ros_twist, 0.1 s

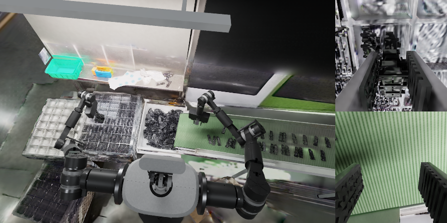R 533 -212 335, -5 -8 -100, 24 97 -9, 46. L 542 605 280, 1 -2 -100, 100 5 1, 22. Camera -97 -20 1582, 49 3 -87, 11 -99 2

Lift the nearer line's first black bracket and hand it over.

right_twist: {linear: {x: -0.081, y: -0.150, z: -0.091}, angular: {x: -0.18, y: 0.26, z: 0.77}}
right_gripper: {position: 0.045}
left_twist: {linear: {x: 0.000, y: 0.000, z: 0.000}, angular: {x: 0.00, y: 0.00, z: 0.00}}
left_gripper: {position: 0.000}
